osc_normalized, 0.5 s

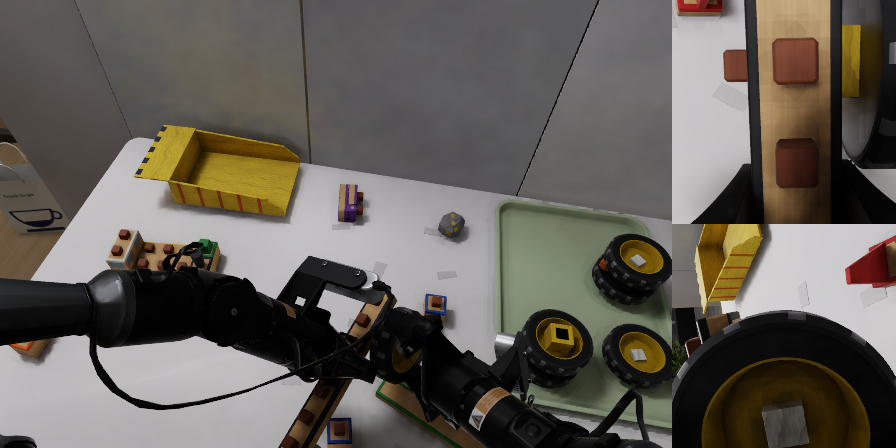R 254 -27 129, 58 70 -42, -20 -37 -91, 90. L 220 33 126, 24 -51 -83, -34 -84 42, 31. Camera -20 -9 693, 61 14 -78, 22 -97 0

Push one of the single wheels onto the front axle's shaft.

[0.004, -0.031, 0.010, -0.003, 0.004, -0.020, 0.03, 0.005, 0.041, -0.032, 0.016, 0.009, 0.012, 1.00]
